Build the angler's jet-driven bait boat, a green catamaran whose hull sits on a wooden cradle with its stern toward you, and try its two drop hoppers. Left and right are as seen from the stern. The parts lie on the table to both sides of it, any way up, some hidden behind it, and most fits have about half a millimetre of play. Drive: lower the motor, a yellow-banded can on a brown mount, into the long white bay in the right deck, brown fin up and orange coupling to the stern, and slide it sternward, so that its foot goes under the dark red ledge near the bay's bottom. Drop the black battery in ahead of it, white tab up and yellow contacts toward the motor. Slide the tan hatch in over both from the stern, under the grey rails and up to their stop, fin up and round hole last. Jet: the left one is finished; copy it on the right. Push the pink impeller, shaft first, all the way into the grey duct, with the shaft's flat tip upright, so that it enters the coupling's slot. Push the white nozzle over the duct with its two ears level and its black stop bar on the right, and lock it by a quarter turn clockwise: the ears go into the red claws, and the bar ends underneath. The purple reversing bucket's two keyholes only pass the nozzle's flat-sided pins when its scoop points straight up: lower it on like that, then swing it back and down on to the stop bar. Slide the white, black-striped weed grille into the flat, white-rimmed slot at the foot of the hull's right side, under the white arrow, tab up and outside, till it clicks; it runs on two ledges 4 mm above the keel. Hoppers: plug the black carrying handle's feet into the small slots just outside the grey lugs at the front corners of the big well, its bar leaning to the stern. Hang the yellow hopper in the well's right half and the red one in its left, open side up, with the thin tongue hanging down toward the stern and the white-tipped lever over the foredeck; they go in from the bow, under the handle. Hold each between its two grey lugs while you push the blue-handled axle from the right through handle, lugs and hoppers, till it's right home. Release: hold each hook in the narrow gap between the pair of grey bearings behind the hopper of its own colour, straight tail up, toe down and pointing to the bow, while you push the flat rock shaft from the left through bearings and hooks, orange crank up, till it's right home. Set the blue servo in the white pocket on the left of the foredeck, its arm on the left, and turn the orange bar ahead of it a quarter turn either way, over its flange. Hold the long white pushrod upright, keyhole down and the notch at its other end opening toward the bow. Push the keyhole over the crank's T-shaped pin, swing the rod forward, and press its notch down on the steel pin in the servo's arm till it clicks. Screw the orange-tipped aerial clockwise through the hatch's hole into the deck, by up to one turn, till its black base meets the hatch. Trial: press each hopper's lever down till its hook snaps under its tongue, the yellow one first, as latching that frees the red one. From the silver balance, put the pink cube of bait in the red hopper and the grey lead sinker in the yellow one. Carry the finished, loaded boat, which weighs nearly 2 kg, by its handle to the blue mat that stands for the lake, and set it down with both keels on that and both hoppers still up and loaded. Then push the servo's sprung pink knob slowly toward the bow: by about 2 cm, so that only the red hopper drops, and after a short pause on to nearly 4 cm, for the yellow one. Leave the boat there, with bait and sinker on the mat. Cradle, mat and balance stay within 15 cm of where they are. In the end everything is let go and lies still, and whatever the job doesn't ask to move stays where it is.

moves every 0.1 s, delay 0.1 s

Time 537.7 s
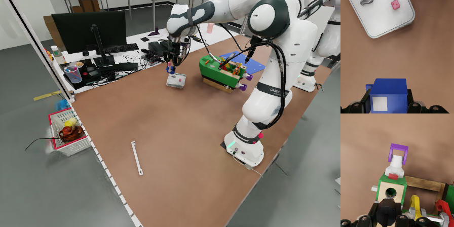C547 R662634523503600501460502408028e774529542 L509634473494600493581500442049e588529390

R500512500499504503490 L523494528
R498508501499504503490 L525494528
R496503501499503503490 L527495528
R495501501499503503490 L531495531
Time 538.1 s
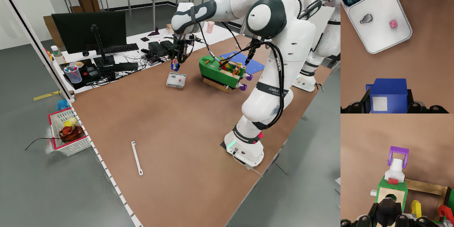C547 R663638522503600501459502409028e774529542 L516633480494600493581500442049e589530392

R495500501499503503490 L525495525
R495500501499503503490 L527495526
R496500501499502503490 L529495526
L533495529499501500490
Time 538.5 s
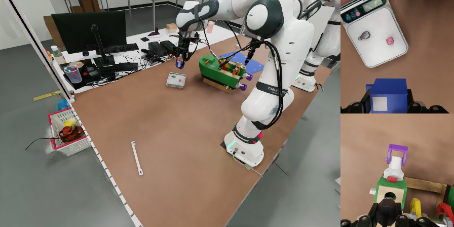C547 R662638523501600500458501409028e774529542 L526632489494600492581500442049e590530395

L526496524
R502498499 L529497524
R502498499 L531497524
R502497500 L536497526
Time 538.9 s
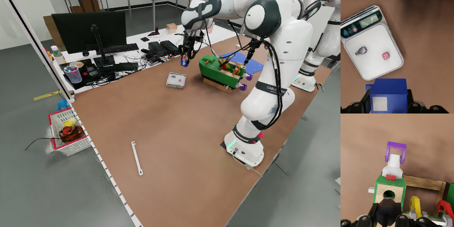C547 R661638523500600500457499410028e774529542 L535632496494599492581500441049e592531398

R502498500 L528496521
R502498501 L530496522
R501499501 L533497522
L538497524
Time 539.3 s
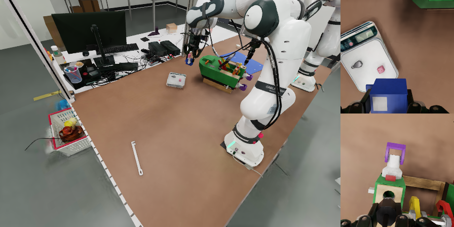C547 R662638522499600500457499410028e774529542 L544632502494599492581500441049e593532400

L530497519
L532498519e508505512
L534498519e509505512
L540498521
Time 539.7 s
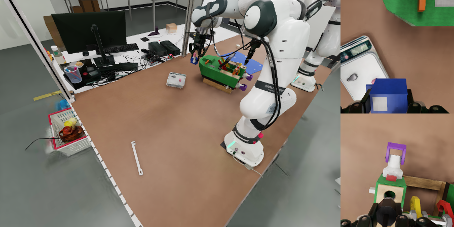C547 R662638523499600500457500410028e774528542 L554633507493599492581501441049e595533402

L533498517
L534498516
L535498516
L541498517499500499490
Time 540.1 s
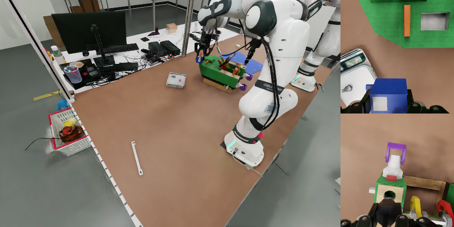C547 R662638523499600500457500410028e774528542 L565633512492599492581501441048e599534405

L534498515
L537499515
L539499515
L543499515
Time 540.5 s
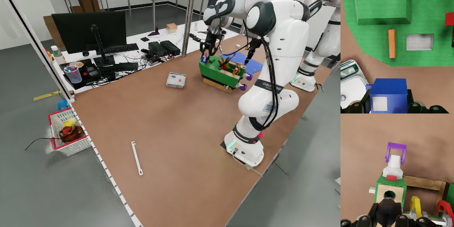C547 R662638523499600500457500410028e774528542 L576634516492599491581501441048e601535407

L534498512
L533498511
L530498510
L528498509
